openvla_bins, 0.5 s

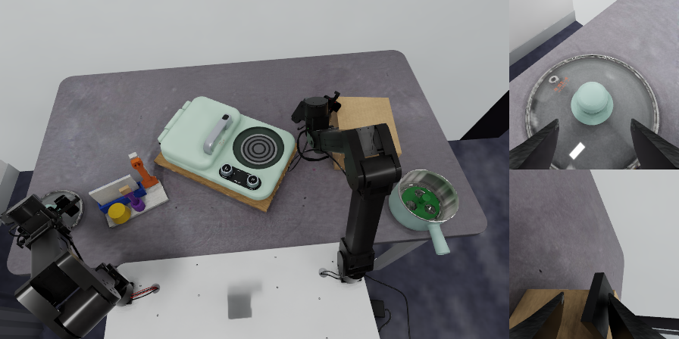R 243 -211 1002, 37 -56 74, 38 -64 -67, 35. L -572 126 848, -55 -10 83, 67 -65 37, 58. Camera 865, -1 -50 -87

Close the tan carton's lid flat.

121 138 116 127 128 129 105 128 128 128 128 128 128 171
